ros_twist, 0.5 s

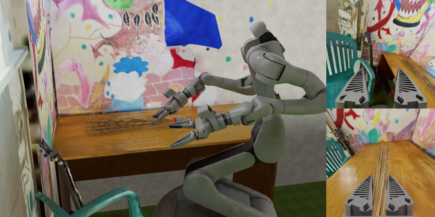R 519 -179 32, 71 43 -55, 44 -89 -12, 54. L 357 267 155, 93 2 -36, 14 -94 31, 118. Camera 195 1716 815, 13 -93 -34, -99 -14 0

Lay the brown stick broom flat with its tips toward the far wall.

right_twist: {linear: {x: 0.000, y: 0.000, z: -0.001}, angular: {x: 0.00, y: -0.01, z: 0.00}}
right_gripper: {position: 0.101}
left_twist: {linear: {x: 0.000, y: 0.000, z: 0.000}, angular: {x: 0.00, y: 0.00, z: 0.00}}
left_gripper: {position: 0.118}
